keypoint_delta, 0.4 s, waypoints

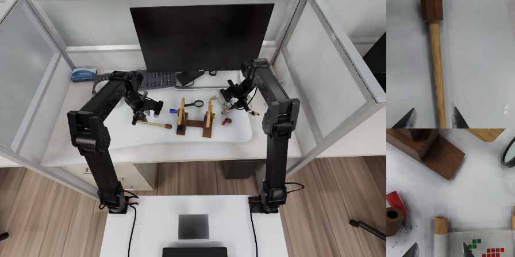R 156 771 564, -48 87 -10, -41 -13 90, 37. L -220 772 501, 20 98 -4, -20 0 -98, 33. Camera 833, -1 87 50, 100 1 0

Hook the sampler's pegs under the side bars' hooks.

R501505508502494483498501492 L500500500499500495501500504
